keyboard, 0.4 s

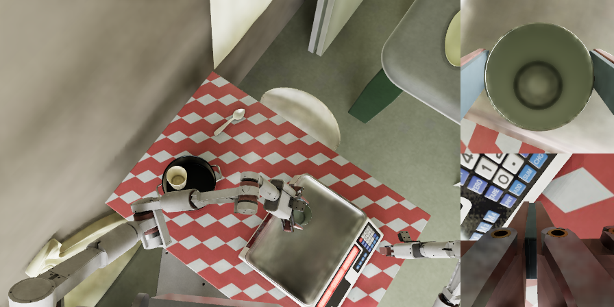R 482 1334 83, -24 97 5, 97 23 6, 0. L 213 1226 179, 52 84 -15, -27 -1 -96, 67. Camera 1406, 0 96 29, 100 0 0

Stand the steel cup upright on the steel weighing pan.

R> a6 f9 w6 L> d1 f12 x35
